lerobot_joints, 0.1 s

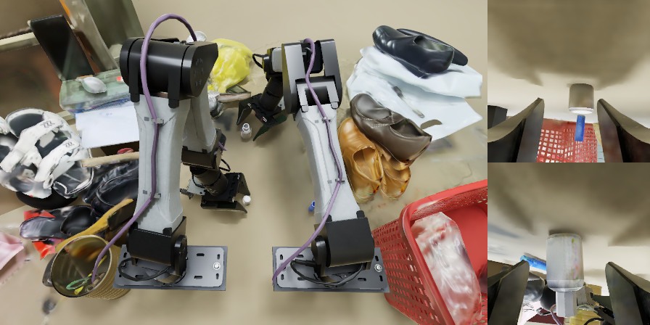R joints 8 166 126 -58 -22 53, 437 4 40, -17 36 -92, -73 -67 -13, 72. L joints -11 133 35 5 20 -91, 198 18 23, -10 -33 -94, 98 -17 -4, 50. Camera -85 3 743, 49 2 -87, 1 -100 -1
{"right_j1.pos": 8.1, "right_j2.pos": 165.9, "right_j3.pos": 126.5, "right_j4.pos": -57.5, "right_j5.pos": -22.2, "right_j6.pos": 52.5, "right_grip.pos": 83, "left_j1.pos": -10.7, "left_j2.pos": 133.0, "left_j3.pos": 35.4, "left_j4.pos": 5.4, "left_j5.pos": 19.9, "left_j6.pos": -90.9, "left_grip.pos": 58}

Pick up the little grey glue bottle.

{"right_j1.pos": 8.3, "right_j2.pos": 167.2, "right_j3.pos": 126.6, "right_j4.pos": -54.2, "right_j5.pos": -22.1, "right_j6.pos": 50.0, "right_grip.pos": 83, "left_j1.pos": -12.1, "left_j2.pos": 134.5, "left_j3.pos": 36.3, "left_j4.pos": 9.2, "left_j5.pos": 19.6, "left_j6.pos": -92.3, "left_grip.pos": 57}
